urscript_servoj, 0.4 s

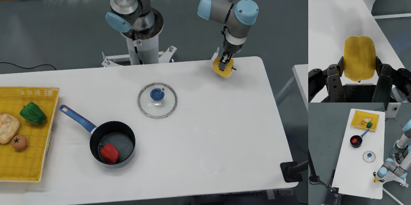R joints 180 -101 -116 -54 90 186, 136 494 82, 0 0 -100, -99 11 0, 62. Camera 841 521 1020, -39 -21 -90, -44 90 -2
servoj([3.1364, -1.7626, -2.0162, -0.9408, 1.5695, 3.2501])
rq_move(75)

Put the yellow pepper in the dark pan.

servoj([3.1347, -1.7560, -2.0122, -0.9473, 1.5695, 3.2494])
rq_move(189)
